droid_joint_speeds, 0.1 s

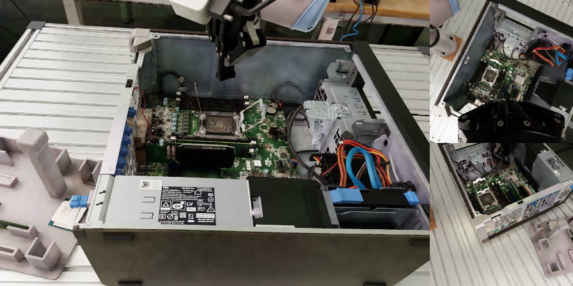R joints 62 -102 115 -102 -88 37, 416 -61 220, -1 2 -100, 90 44 0, 1. Camera 810 -105 492, -67 7 -73, 2 100 8

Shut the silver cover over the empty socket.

[0.07, -0.09, 0.07, 0.01, 0.02, 0.24, 1.00]
